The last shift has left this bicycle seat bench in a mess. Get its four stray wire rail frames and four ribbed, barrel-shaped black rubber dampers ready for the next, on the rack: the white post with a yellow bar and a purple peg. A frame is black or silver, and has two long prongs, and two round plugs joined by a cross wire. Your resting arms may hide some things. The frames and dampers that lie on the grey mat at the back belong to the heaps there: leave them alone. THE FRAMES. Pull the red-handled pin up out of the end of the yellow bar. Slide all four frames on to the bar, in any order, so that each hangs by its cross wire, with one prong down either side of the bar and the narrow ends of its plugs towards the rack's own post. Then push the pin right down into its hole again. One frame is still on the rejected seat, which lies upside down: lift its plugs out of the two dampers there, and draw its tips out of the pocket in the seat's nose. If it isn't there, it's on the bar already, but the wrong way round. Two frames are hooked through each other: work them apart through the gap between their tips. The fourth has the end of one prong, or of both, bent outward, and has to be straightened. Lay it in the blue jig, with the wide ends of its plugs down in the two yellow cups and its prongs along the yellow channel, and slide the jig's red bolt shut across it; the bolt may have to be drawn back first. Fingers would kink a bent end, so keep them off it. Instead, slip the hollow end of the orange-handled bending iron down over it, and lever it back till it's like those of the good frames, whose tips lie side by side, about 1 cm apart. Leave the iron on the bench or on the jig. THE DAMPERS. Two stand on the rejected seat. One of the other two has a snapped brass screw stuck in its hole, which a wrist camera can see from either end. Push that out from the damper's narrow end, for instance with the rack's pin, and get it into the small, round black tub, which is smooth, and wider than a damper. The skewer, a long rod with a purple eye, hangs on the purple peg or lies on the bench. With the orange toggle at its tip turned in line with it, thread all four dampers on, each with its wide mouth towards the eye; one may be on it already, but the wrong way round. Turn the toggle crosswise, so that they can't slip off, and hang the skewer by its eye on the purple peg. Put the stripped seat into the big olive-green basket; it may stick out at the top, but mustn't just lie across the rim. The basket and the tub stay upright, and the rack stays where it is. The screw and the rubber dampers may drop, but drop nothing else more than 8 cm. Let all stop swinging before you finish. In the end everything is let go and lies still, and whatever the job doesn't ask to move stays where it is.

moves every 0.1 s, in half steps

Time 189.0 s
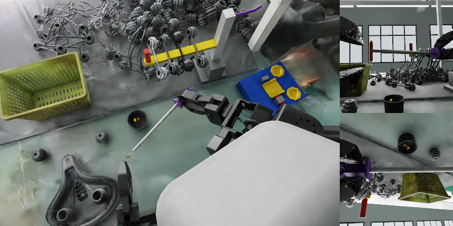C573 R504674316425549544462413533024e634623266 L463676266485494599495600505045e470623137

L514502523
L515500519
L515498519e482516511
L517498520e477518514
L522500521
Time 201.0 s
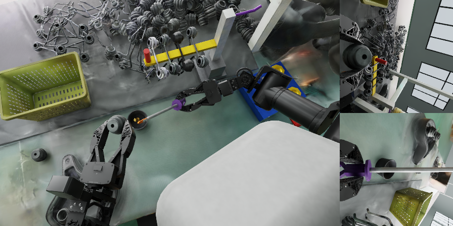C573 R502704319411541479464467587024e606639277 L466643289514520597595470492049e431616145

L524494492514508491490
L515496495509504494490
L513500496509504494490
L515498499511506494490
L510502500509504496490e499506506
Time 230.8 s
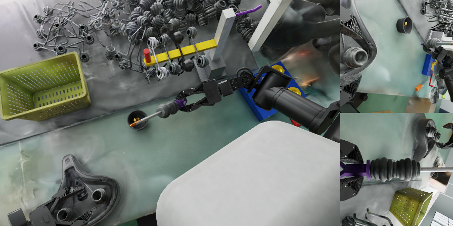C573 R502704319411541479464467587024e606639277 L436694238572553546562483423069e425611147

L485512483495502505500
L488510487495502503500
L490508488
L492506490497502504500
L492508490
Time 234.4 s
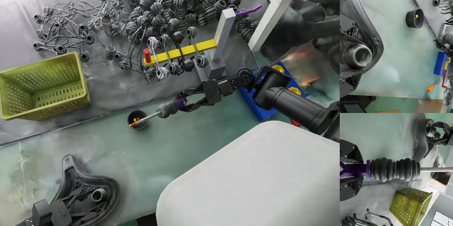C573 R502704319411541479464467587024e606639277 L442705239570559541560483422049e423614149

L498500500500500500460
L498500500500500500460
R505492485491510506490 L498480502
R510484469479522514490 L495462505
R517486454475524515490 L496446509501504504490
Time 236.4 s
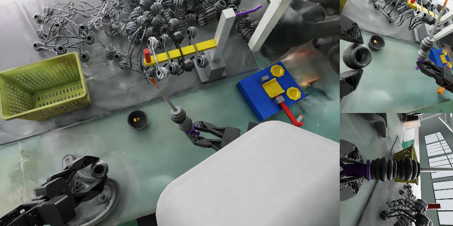C573 R512689292409526533538518591024e639627245 L452664261549570552536538415049e427604142

R505484464486514499490 L521468531518504510490
R505488466486514497490 L521470529518504510490
R513488466481524492490 L522460543529504516490
R505484466484514497490 L523468529521504508490
R498492479494502499490 L523470527519504508490
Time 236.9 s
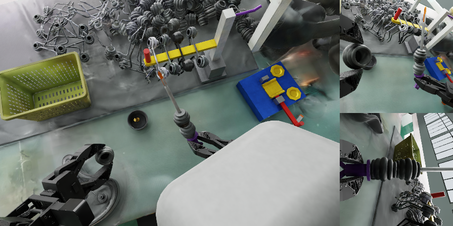C573 R514686285416534543552528581024e642622241 L457656270544563564528558424049e428606142

R501500494 L524460543530504514490
R499498496 L523470529521504508490e505518505
L523472527519504508490e505520505
L524460541530504514490
L534452547536506515490
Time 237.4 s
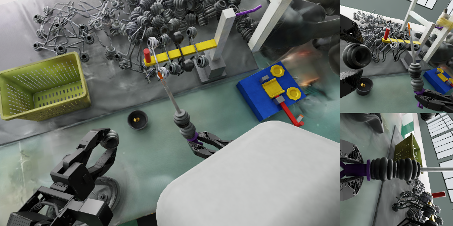C573 R514686285416534543552528581024e642622241 L462646280539550577517578440049e428610144

L534456545534506513490
L534458545534506513490
L532460545534504513490
L534462543535504511490e495538527
L535462541535504509490e498544532
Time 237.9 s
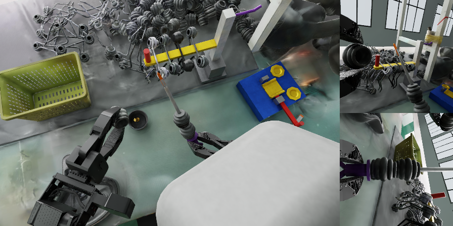C573 R514686284416534542552527581024e642622241 L469635292536527589504595469049e424616151

L530464545537504509490
L530468545535504509490
L528468542535504509490
L528466542535504509490
L528468544535504509490
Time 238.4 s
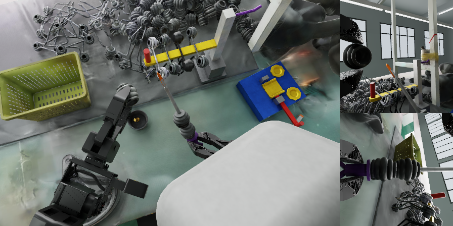C573 R514686284416534542552527581024e642622241 L476626304538500593494600503049e423628162

L528468544537504509490e523562551
L528470544537502509490e526562554
L524468545535502509490
L526472544535504509490
L524474543537502509490
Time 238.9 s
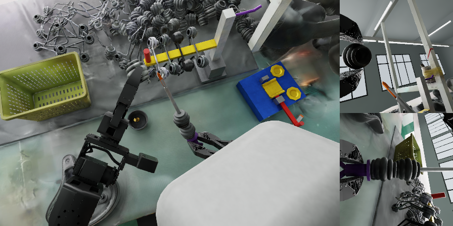C573 R514686284416534542552527581024e642622241 L482617315542473587484592537049e428641177

L524482541537502509490
L523486539537504509490
L519502536535502511490
L514512531531502510490
L510514520520502504490
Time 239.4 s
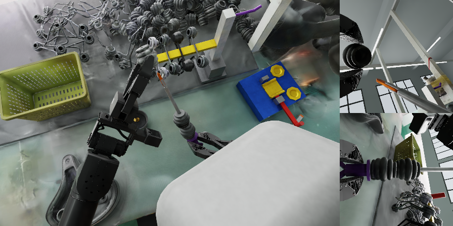C573 R514686284416534542552527581024e642622241 L487616323547451573478574564049e434649191

L503514515514500503490
L504514509512500502490
L502516509509500504490
L503512507508500502490
L503510507508500502490
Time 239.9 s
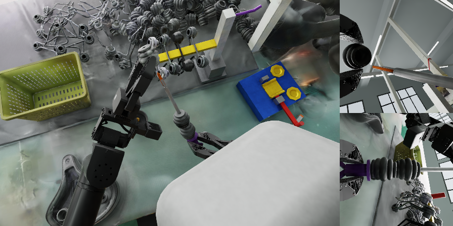C573 R514686284416534542552527581024e642622241 L488620324549446568476567571049e437651196

L503510505508500502490
L501510504508500502490
L503510505506500501490
L501506504
hold
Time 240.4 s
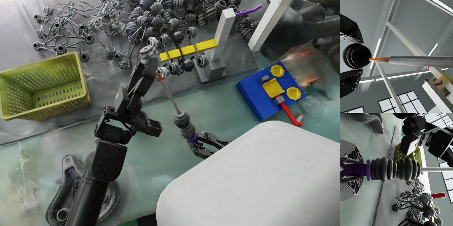C573 R514686284416534542552527581024e642622241 L489622325550443565475563574049e439652198

hold
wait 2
L503512496
L506526491498500498490
L511532488
L511530486
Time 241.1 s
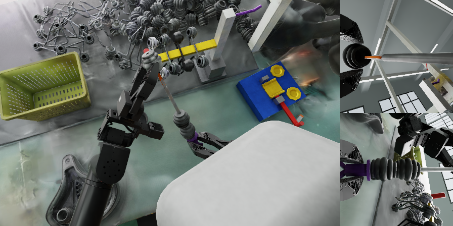C573 R514686284416534542552527581024e642622241 L490625323549443565476563574049e441653197

L506518491
L507516493
L508516491
L508518489
L505512493
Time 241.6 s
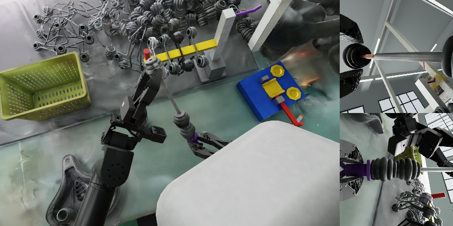C573 R514686284416534542552527581024e642622241 L491629322549443565476563574049e442653196

L505508495
L505510495
L505512493
L505512493
L505512493
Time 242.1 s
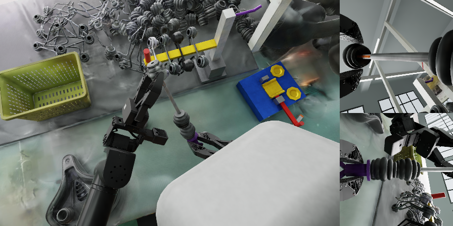C573 R514686284416534542552527581024e642622241 L492631320549443565476563574049e443654195

L503508494
L502504498
hold
hold
L499506496502496498490
L495508493505494497490
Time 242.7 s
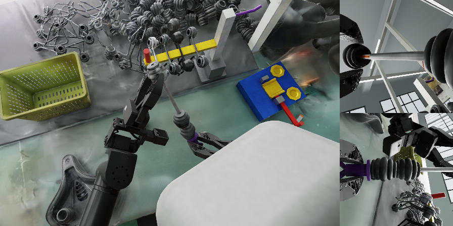C573 R514686284416534542552527581024e642622241 L492631319548441565475562574049e444654194

L502512492
L503512494
L505512493
L503510494
L505510495
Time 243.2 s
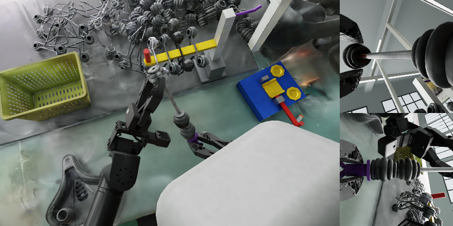C573 R514686284416534542552527581024e642622241 L493634318547440565475562574049e446655193

L505510495
L505512493
L503508494
L505508495
L505510493
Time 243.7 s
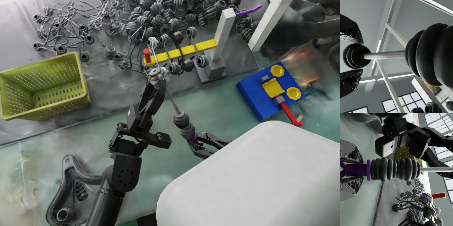C573 R514686284416535542552527581024e642622241 L494635317547440565475562574049e447655193

L508514491
L505512493
L503510494
L503510494
L505510493
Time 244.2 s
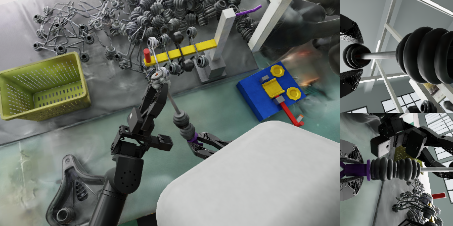C573 R514686284416534542552527581024e642622241 L495637316547440565475562574049e448655192

L505508495
L505510495
L505510493
L505512493
L503508494
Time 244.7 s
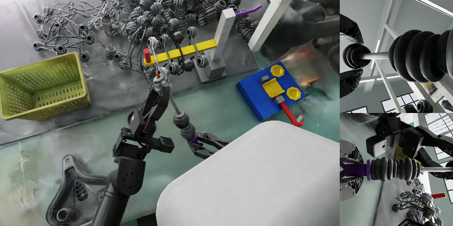C573 R514686284416534542552527581024e642622241 L496639314547440565475562574049e449655191

L505510495
L505510493
L505512493
L503508494
L505508495
